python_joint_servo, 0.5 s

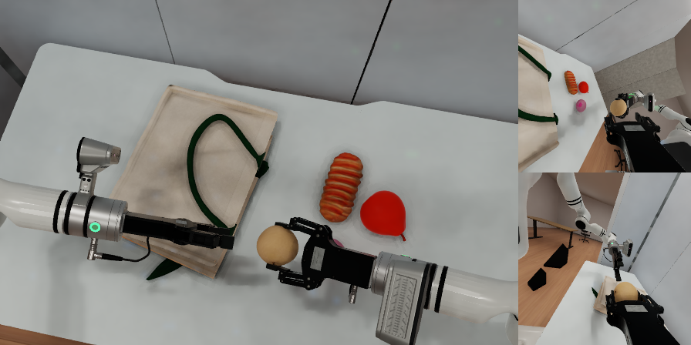R joints 39 79 31 87 -16 28 -134, 317 42 242, 16 92 -35, 95 -4 33, 56. L joints -20 -94 83 49 -116 -99 34, 312 125 258, 6 -98 -21, -33 -21 92, 63. Camera 178 48 932, 33 6 -94, 18 -98 0
right.servo_j([0.689, 1.374, 0.548, 1.514, -0.281, 0.489, -2.334])
right.gripper.move(0.056)
left.servo_j([-0.345, -1.646, 1.447, 0.852, -2.025, -1.723, 0.602])
left.gripper.move(0.063)

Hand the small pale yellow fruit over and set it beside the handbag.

right.servo_j([0.698, 1.380, 0.550, 1.517, -0.286, 0.489, -2.344])
right.gripper.move(0.016)
left.servo_j([-0.338, -1.697, 1.469, 0.922, -2.002, -1.655, 0.570])
